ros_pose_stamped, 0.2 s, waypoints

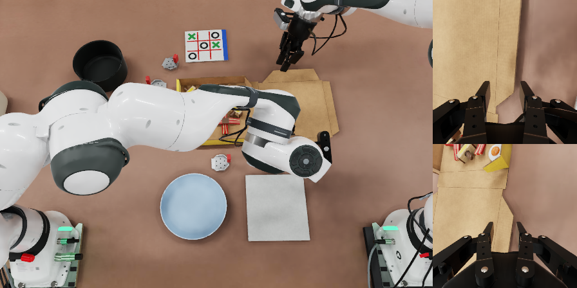R 564 -198 51, -42 32 -85, 90 19 -38, 40. L 267 -197 53, 44 -10 -89, -90 -10 -43, 40. Camera -108 16 1032, 36 1 -93, 0 -100 -1
right_pose: {position: {x: 0.5637, y: -0.1982, z: 0.0509}, orientation: {x: -0.636, y: -0.720, z: 0.023, w: 0.274}}
right_gripper: {position: 0.0396}
left_pose: {position: {x: 0.2669, y: -0.1975, z: 0.0534}, orientation: {x: -0.713, y: 0.661, z: -0.201, w: 0.115}}
left_gripper: {position: 0.0403}

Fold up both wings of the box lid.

right_pose: {position: {x: 0.5647, y: -0.1966, z: 0.0495}, orientation: {x: -0.634, y: -0.720, z: 0.021, w: 0.280}}
left_pose: {position: {x: 0.2677, y: -0.1987, z: 0.0520}, orientation: {x: -0.714, y: 0.660, z: -0.203, w: 0.115}}
left_gripper: {position: 0.0400}
